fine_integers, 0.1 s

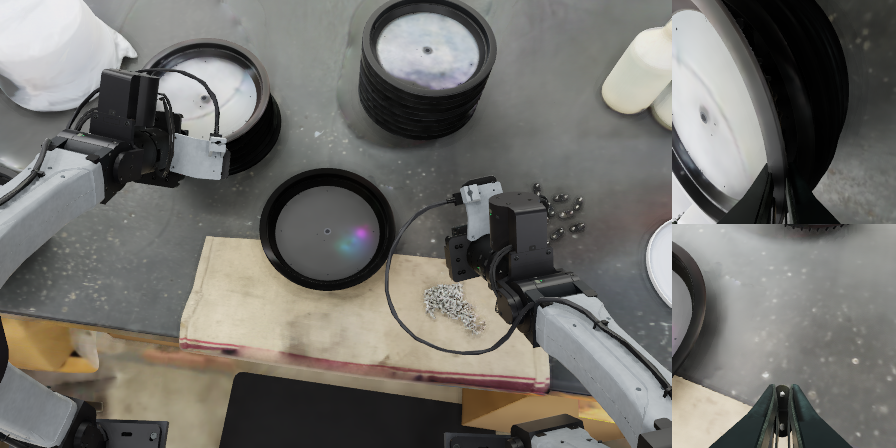R 316 -216 80, 66 21 -73, 29 -96 -1, 9. L 429 210 118, 61 -13 -78, -78 8 -62, 10. Camera -33 -28 840, 42 0 -91, 4 -100 2
31596,-21599,8025,-27848,-4152,-11088,947,42871,21018,11766,-17426,19834,-7381,956

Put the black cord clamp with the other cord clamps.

33230,-25927,7211,-29125,-645,-11333,422,42871,21018,11766,-17401,19837,-7381,0
